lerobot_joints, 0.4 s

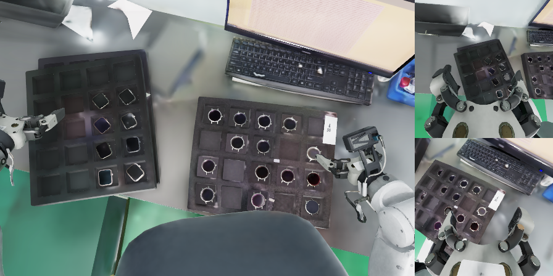R joints -109 -78 123 -132 -50 -29 62, 350 -336 160, 76 25 -60, 29 -96 -3, 121. L joints 80 -54 -112 -125 36 -4 -76, 454 348 313, 78 -22 -58, -24 -97 4, 121. Camera 191 4 994, 24 -2 -97, -7 -100 0
{"right_j1.pos": -109.2, "right_j2.pos": -78.2, "right_j3.pos": 123.1, "right_j4.pos": -132.3, "right_j5.pos": -50.1, "right_j6.pos": -29.4, "right_j7.pos": 62.4, "right_grip.pos": 100, "left_j1.pos": 80.3, "left_j2.pos": -53.9, "left_j3.pos": -112.5, "left_j4.pos": -125.1, "left_j5.pos": 36.2, "left_j6.pos": -4.3, "left_j7.pos": -76.5, "left_grip.pos": 100}

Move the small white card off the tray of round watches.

{"right_j1.pos": -104.6, "right_j2.pos": -68.9, "right_j3.pos": 121.0, "right_j4.pos": -127.1, "right_j5.pos": -45.6, "right_j6.pos": -32.8, "right_j7.pos": 68.7, "right_grip.pos": 97, "left_j1.pos": 80.3, "left_j2.pos": -53.9, "left_j3.pos": -112.5, "left_j4.pos": -125.1, "left_j5.pos": 36.2, "left_j6.pos": -4.3, "left_j7.pos": -76.5, "left_grip.pos": 100}
